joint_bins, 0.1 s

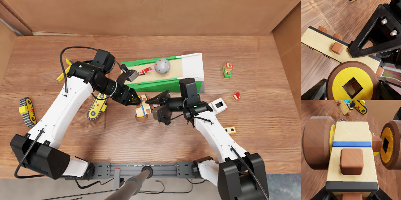R joints 15 80 43 -13 -60 -94, 262 -29 170, 11 92 -38, 68 21 70, 31. L joints -21 97 88 -72 44 9, 272 28 219, -14 -69 -71, -49 -58 65, 51. Camera 53 -33 850, 33 0 -95, -1 -100 0

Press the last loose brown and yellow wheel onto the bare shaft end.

128 128 128 128 128 128 0 128 128 128 128 128 128 27
